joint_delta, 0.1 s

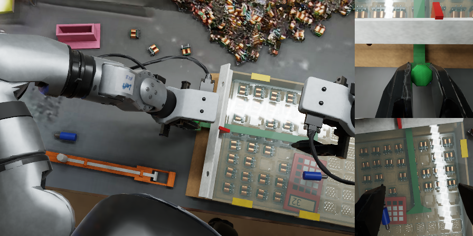R joints -86 -57 75 20 36 12 74, 312 -99 142, -11 48 -87, 98 21 -1, 79. L joints -94 67 -113 -20 -73 19 -4, 254 58 50, 21 -54 -81, -95 -31 -3, 18. Camera 100 17 724, 20 11 -97, 47 -88 0

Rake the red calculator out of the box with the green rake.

R500500500500500500500501 L504517493500517486472482
